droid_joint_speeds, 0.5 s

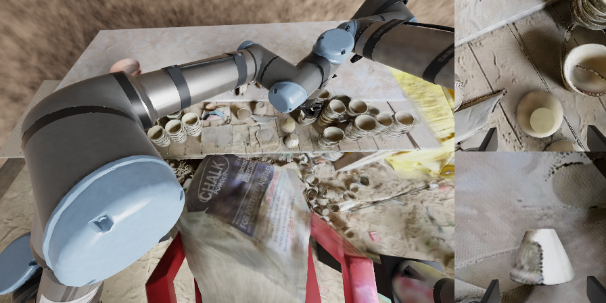R joints -70 -143 -53 -64 95 151, 842 -317 60, 12 14 -98, -76 65 0, 87. L joints -133 -143 -52 -65 94 -23, 555 -162 74, 18 -7 -98, -34 -94 0, 88. Camera 138 39 584, 40 10 -91, 11 -99 -6

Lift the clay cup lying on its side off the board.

[0.01, -0.03, 0.00, 0.02, -0.02, -0.01, 0.00, 0.00, 0.00, 0.00, 0.00, 0.00, 0.00, 0.00]
